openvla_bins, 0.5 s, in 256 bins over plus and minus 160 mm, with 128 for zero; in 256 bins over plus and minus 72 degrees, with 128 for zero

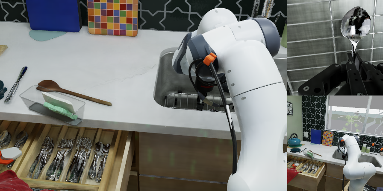R 230 59 1478, -7 80 60, -23 57 -79, 9. Camera 1002, 0 -80 -61

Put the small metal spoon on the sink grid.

128 128 128 128 128 128 0
